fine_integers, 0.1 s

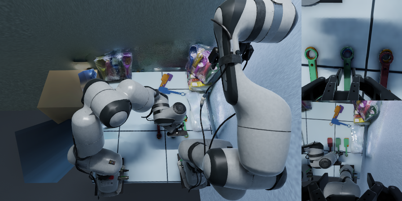R 271 -321 614, 0 0 -100, 0 -100 0, 90. L 224 -162 28, 2 0 -100, -2 100 0, 29. Camera -171 4 1183, 48 -2 -88, -7 -100 -1
27080,-32061,61407,-31377,-47,47,8960,22418,-16214,2765,-251,31167,28,2889

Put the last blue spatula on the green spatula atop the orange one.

27079,-32046,61403,-31386,-38,47,8960,22411,-16118,4206,-866,31158,61,3583
